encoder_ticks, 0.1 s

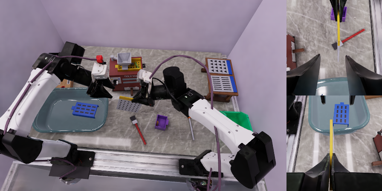R joints 37 77 58 -5 -50 -18, 219 22 245, 0 96 -27, 100 0 -1, 4. L joints -14 80 85 -73 58 64, 230 116 281, 0 -87 -49, -100 1 0, 39. Camera -104 -37 849, 49 3 -87, 7 -100 1
2469,2927,2706,1992,1481,1846,4,1890,2954,3014,1215,2707,2774,39

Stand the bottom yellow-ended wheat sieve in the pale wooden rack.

2469,2927,2706,1992,1481,1846,0,1885,2939,2992,1217,2709,2761,40
